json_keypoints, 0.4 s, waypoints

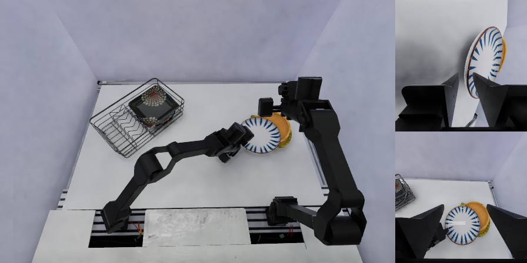R 353 -302 297, 78 2 -63, 3 -100 1, 85. L 309 -210 46, 36 -61 -70, 36 -60 71, 27. Camera -103 3 852, 52 -1 -85, -2 -100 0
{"right": {"points": [259.4, -304.6, 372.3, 350.9, -250.0, 296.3, 354.1, -354.6, 297.1]}, "left": {"points": [265.6, -136.9, 130.1, 317.6, -224.5, 62.5, 300.6, -196.4, 29.2]}}

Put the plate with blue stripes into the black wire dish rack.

{"right": {"points": [259.4, -304.6, 372.6, 351.2, -250.1, 296.9, 354.3, -354.6, 297.6]}, "left": {"points": [271.8, -147.3, 119.6, 318.8, -227.2, 42.7, 311.5, -215.2, 28.5]}}
